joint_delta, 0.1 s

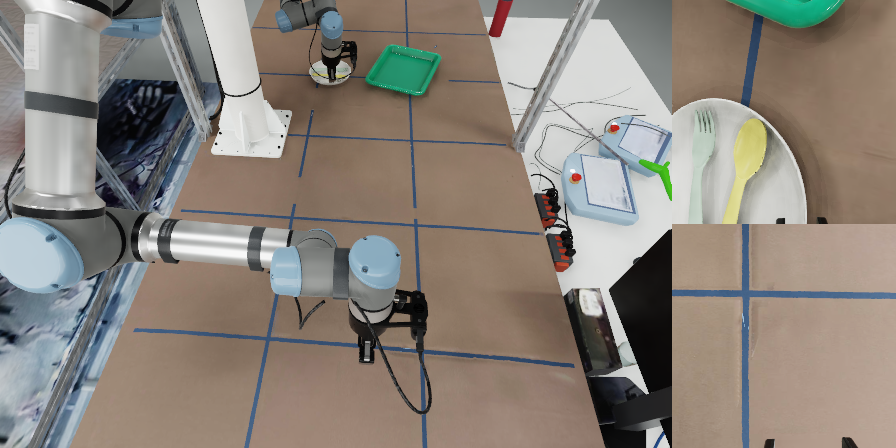R joints 90 -96 93 -87 130 2, 459 -855 197, 0 -8 -100, 0 -100 8, 47. L joints -19 -109 -113 -70 -101 -84, 268 309 53, -6 38 -92, 16 -91 -38, 24. Camera 435 -1116 982, -7 58 -81, 100 9 -2

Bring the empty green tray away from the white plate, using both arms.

R500500500500500500499 L493499465537498507499
